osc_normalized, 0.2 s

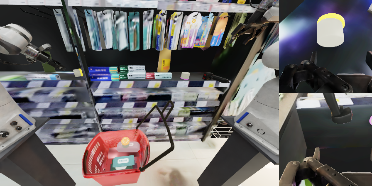R 342 -641 278, 44 1 -90, 3 100 3, 87. L 467 600 78, 40 -59 -71, -83 -56 1, 88. Camera -306 2 268, 88 -3 -48, -2 -100 1

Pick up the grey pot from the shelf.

[0.000, 0.000, 0.000, 0.000, 0.000, 0.000, -0.99, 0.003, -0.002, 0.005, 0.000, 0.000, 0.000, -1.00]
